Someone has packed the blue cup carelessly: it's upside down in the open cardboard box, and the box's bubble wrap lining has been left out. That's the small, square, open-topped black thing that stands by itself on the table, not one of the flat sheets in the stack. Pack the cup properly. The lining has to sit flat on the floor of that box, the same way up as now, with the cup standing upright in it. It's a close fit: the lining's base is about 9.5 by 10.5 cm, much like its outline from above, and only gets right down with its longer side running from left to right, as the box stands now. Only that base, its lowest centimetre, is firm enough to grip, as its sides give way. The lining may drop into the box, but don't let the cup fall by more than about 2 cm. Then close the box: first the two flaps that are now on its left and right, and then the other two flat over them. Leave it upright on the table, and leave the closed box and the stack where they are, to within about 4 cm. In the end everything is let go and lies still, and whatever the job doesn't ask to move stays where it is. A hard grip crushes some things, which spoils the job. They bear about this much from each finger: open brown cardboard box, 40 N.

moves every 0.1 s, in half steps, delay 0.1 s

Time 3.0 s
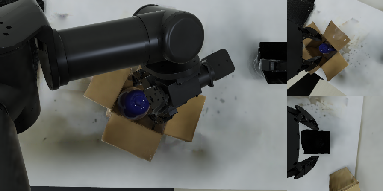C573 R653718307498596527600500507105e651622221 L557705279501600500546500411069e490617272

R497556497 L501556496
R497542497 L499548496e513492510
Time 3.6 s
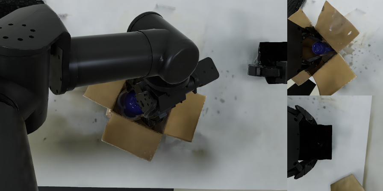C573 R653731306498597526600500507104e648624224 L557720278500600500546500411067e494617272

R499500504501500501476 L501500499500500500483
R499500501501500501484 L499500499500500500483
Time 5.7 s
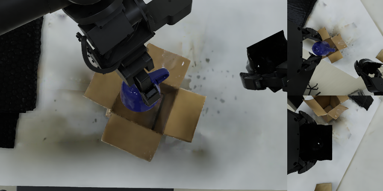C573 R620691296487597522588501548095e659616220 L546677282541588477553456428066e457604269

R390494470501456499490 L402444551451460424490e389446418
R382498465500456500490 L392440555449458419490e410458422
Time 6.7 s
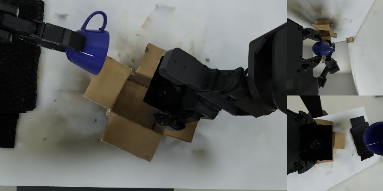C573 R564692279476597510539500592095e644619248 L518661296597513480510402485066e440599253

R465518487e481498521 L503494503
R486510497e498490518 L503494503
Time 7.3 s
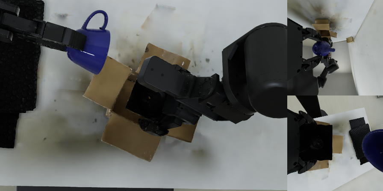C573 R558696277476597509538500593095e640619251 L518661297597512480509402485066e440599253

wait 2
R503516503
R506534503
R513546499e518480516
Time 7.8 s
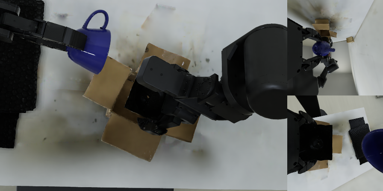C573 R558697278475596510538500593095e640619251 L518661297597512480509402485066e440599253

R509546497e512482519
R510538502
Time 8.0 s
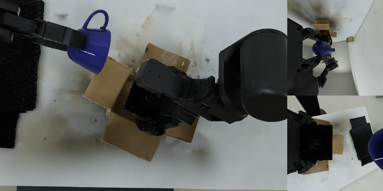C573 R558702277475596509538501593095e642617252 L518661297597512480509402485066e440599253

R506528500
R504514499500498500514
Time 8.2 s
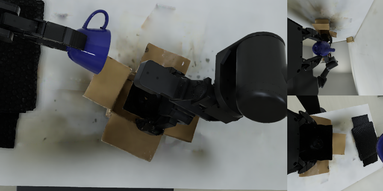C573 R559705278476597510537500593095e642616253 L518661297597512480509402485066e440599253

R501504499500498500511
R503502500500500500509
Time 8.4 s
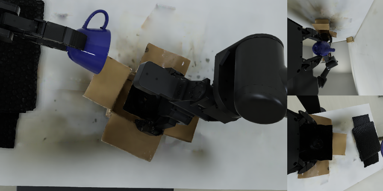C573 R559706278476597509537500593098e642616254 L518661297597512480509402485066e440599253

R501502501500500500505
hold
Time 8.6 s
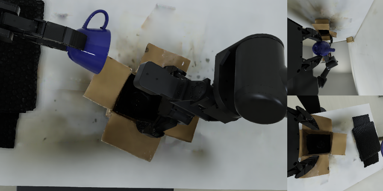C573 R559706278476597509537500593105e642616254 L518661297597512480509402485066e440599253

hold
hold
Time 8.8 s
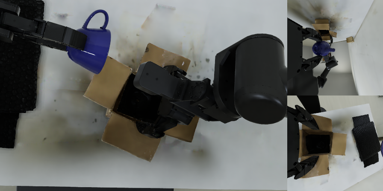C573 R559706278476597509537500593106e642616254 L518661297597512480509402485066e440599253

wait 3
R500472500
R500446500
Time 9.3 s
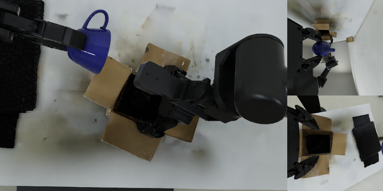C573 R559706278476597509537500593106e642616254 L518661297597512480509402485066e440599253

R496426513487512518460
R497420520474522534460e565450506
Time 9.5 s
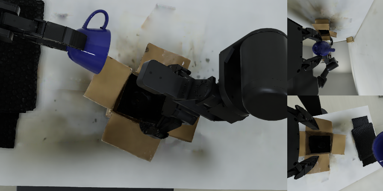C573 R559702277476597509537500593106e642616254 L518661297597512480509402485066e440599253

R512426541467530541460e578442497 L510496499497498494490
R512432544463532545460 L520494497494496489490
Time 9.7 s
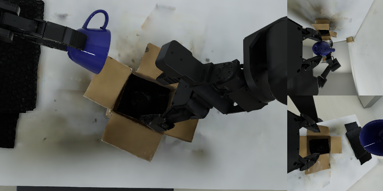C573 R558692277460592497544521587079e651610254 L519660297597511480509401485066e440600253

R516440543460534545462 L533490493489492483490
R512442538458534546472 L541488493486490480490
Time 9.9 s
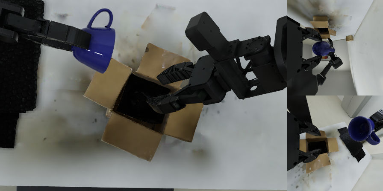C573 R558684281444582489547542577054e657606252 L521659297598506482504401488066e441601253

R512444538457534545484 L550488491482488476490
R514444537457534545495 L557486489481486471490
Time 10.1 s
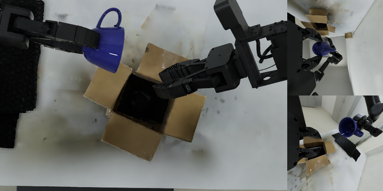C573 R559678284429569484546562563036e661604249 L526657297599497486496400494066e443604252

R512444536457534545500 L557486489482486473490
R514446534457534545500 L554486489482486476490
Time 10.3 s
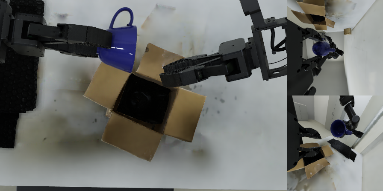C573 R559671287417553483540579546033e663603247 L532655296599485492485401500066e445608251

R512448533458532543500 L543490492485488479490
R511452531460530542500 L535494491486492483490
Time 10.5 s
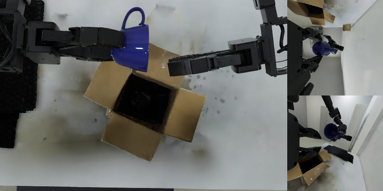C573 R560664291407535486530591529033e663604245 L537654295597477498477403505066e448611249

R508466523471522531500e492522480 L523494495492494489490
R504482513481514518500e492520483 L516496496496496493490
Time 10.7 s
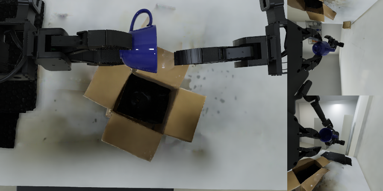C573 R561659294402520492519597514033e663605243 L541653295596471502471405508066e449613248

R500488508490508510500 L507498496
R500496503 L503500497
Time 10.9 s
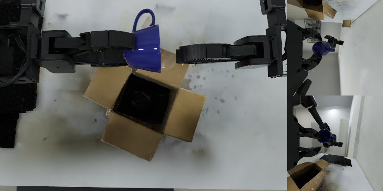C573 R562658294401515495515599508033e662607242 L541652295595469503469405509066e450614247

hold
hold
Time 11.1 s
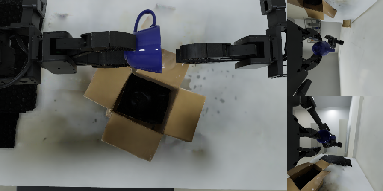C573 R562658295401514496514599507033e662607242 L542652295595469503469405509066e450615247

hold
R480500503
R460502505
R450504504
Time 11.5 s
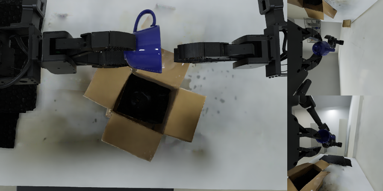C573 R559658295401514496514599507033e661608242 L542652295595469503469405509066e450615247

R450506501
R462506498
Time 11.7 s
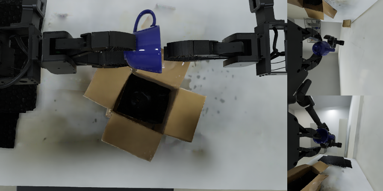C573 R556658296401514496514599507033e659610243 L542652295595469503469405509066e450615247

R472504497
R486504497500500500467
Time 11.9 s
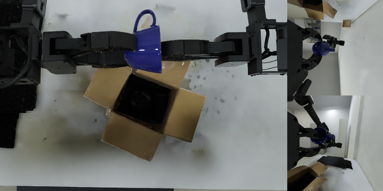C573 R551658296401514496513599507033e657611244 L542652295595469503469405509066e450615247

R494502497500500500467
R499502496500500500477
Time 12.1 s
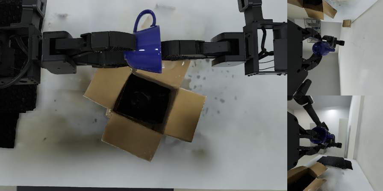C573 R550659296401514496513599507017e656612244 L542652295595469503469405509066e450615247

R499500499500500500492
R499500499500500500492
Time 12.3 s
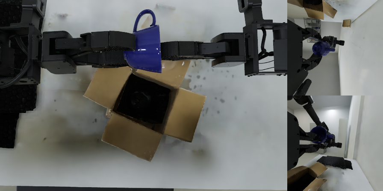C573 R550659296401514496514599507009e656612244 L542652295595469503469406509066e450615247

R499500499500500500492
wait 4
L501500499500500500523
L501500499500500500523
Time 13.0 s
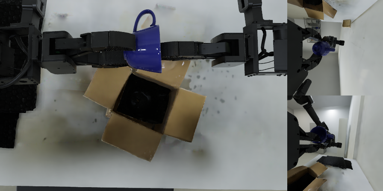C573 R550659296401514496514599507009e656612244 L542652295595469503469405509067e450615247

L500500500500500500519
L499502501500500500508
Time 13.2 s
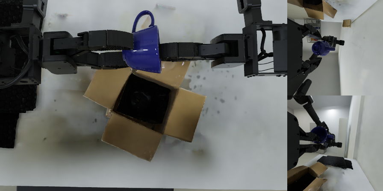C573 R550659295401514496514599507008e656612244 L542652294595469503469405509080e450615247

hold
hold
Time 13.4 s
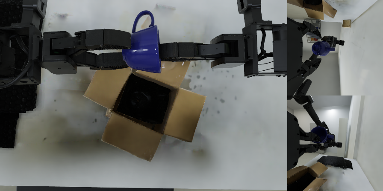C573 R550659295401514496514599507008e656612244 L542652295595469503469405509088e450615247

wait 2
R520494500 L476508498
R537490500500498497493 L455514497
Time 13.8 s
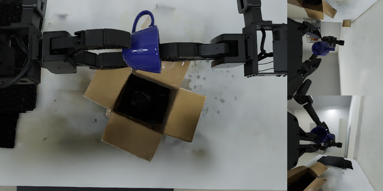C573 R550659295401514496513599507008e657612244 L541652294595468503468406509088e450614247

R540504495505496479493 L443528499513504504460
R530512490508494465493 L443532499527508507460
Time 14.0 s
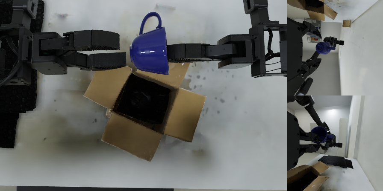C573 R554659295402518495517598507008e659610243 L536654294595469501468405508085e450614248

R523520478509490452493 L458534502545512512460
R520528475512488444493 L467536501556514515460
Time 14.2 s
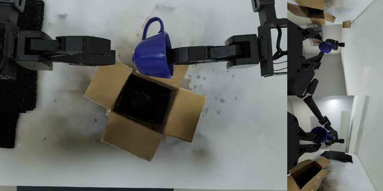C573 R557661293406533493532594510008e662607243 L531658293596472494472404496057e450613249

R517526472512484441493 L472534502562516515460
R516530468512484438493 L475536500562518515460
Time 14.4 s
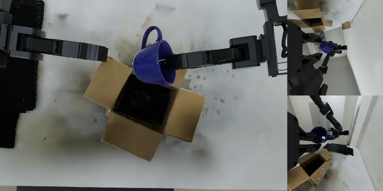C573 R558664291413548492546587514008e663605243 L528661293596477486475405482040e450612251

R516530468513484439493e487500524 L475534503562518515474
R515530466512484441493e474508531 L473534501562516515490
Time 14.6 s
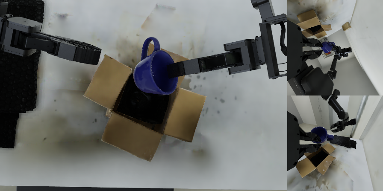C573 R562669288431572490569569522008e663603247 L525666293596491473479412457005e449611252

R510532468512486441493 L473534501562516515500
R510534468511486439493 L476536498562518515500
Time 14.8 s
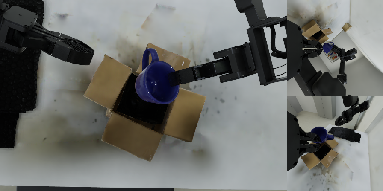C573 R564672285450586490582550528008e660604250 L522670293594503466480423439000e448610253

R509536469508486451493 L476534498563518514500
R506542475508488459493 L475534500563518514500
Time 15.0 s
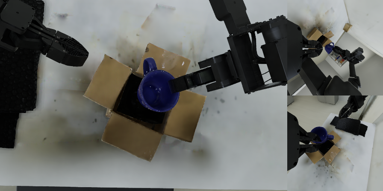C573 R565675282466594492588535532008e656605253 L520673293592514463480435427000e447609252

R506542486503494477493 L475536500562518515500
R499538493500496494493 L475534500562518515500e481492474
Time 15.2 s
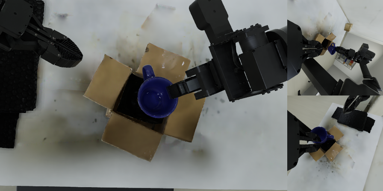C573 R565680279482598493591519537008e651608256 L517678293587531462477457413000e445607251

R508524503e501490510 L476532498558516513500e481492471
R504508496e505484514 L479528501555514511500
